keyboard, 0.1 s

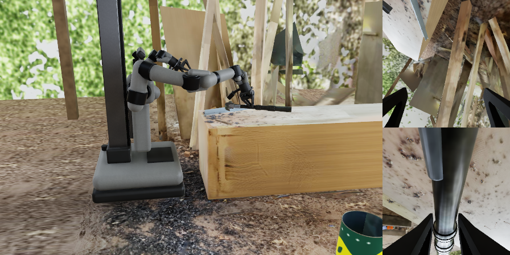R 335 525 1799, 39 92 -4, 28 -8 96, 29. L -25 396 2077, 79 61 7, -41 45 79, 89. Camera 1018, 0 34 94, 100 0 0

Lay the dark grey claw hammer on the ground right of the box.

R> a1 r2 s8 x29
